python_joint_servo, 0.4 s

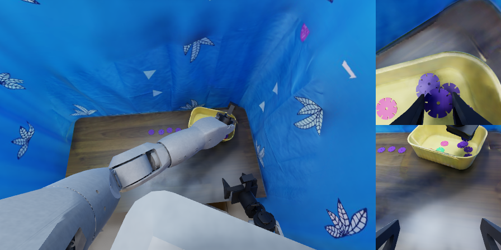R joints 37 -15 15 108 1 -14 16, 297 -71 162, 64 51 -57, 56 -82 -11, 88. L joints 19 11 -47 -60 49 32 -31, 593 35 57, 50 -3 -86, -13 -99 -5, 30. Torso joints -47. Base. Head 20 66. Camera 137 78 968, 37 13 -92, 35 -94 0
right.servo_j([0.645, -0.261, 0.259, 1.879, 0.018, -0.241, 0.287])
right.gripper.move(0.088)
left.servo_j([0.329, 0.199, -0.825, -1.051, 0.857, 0.551, -0.541])
left.gripper.move(0.030)
torso.move(-0.047)
base.move(0.000, 0.000, 0.000)
head.move(0.353, 1.159)

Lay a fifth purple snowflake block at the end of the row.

right.gripper.move(0.090)
left.servo_j([0.302, 0.235, -0.788, -1.211, 0.890, 0.640, -0.616])
left.gripper.move(0.025)
